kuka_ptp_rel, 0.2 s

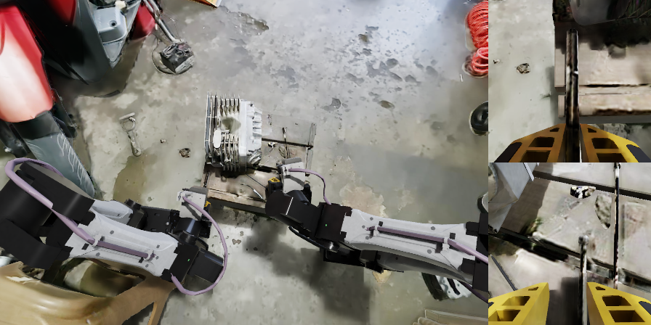R joints 77 76 23 -3 35 48, 155 -68 373, 66 31 -68, 34 -93 -10, 25. L joints -109 88 30 -49 -45 -112, 67 142 356, 74 -4 -67, -7 -100 -1, 8. Camera -14 9 1054, 29 4 -96, 13 -99 0

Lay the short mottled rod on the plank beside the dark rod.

R: PTP_REL {A1 0.20, A2 0.12, A3 -0.13, A4 0.20, A5 0.43, A6 0.01}
R: GRIP(25.8)
L: PTP_REL {A1 0.17, A2 -0.35, A3 0.01, A4 -0.11, A5 0.21, A6 0.55}
L: GRIP(0.0)
